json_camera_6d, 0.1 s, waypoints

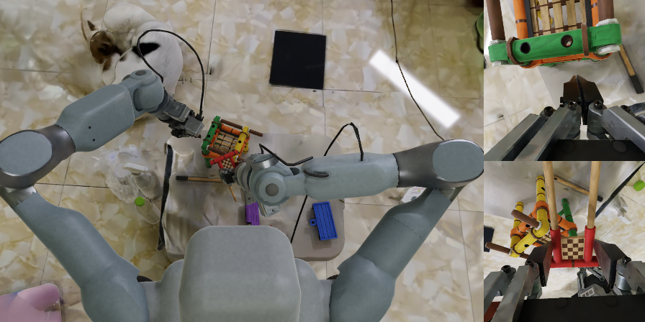R -37 18 1094, -34 -10 93, -88 38 -28, 46. L -135 -77 1235, 37 33 87, -45 88 -14, 2. Camera 1285, 0 -35 -94
{"right": {"position": [-0.037, 0.018, 1.094], "rotation": [0.325, 0.920, 0.220, -0.881, 0.379, -0.284], "gripper": 0.046}, "left": {"position": [-0.135, -0.077, 1.235], "rotation": [0.813, 0.340, -0.473, -0.451, 0.881, -0.143], "gripper": 0.002}}

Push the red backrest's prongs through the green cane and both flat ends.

{"right": {"position": [-0.031, 0.000, 1.068], "rotation": [0.345, 0.879, 0.329, -0.825, 0.452, -0.341], "gripper": 0.036}, "left": {"position": [-0.137, -0.079, 1.231], "rotation": [0.798, 0.380, -0.468, -0.480, 0.870, -0.111], "gripper": 0.002}}
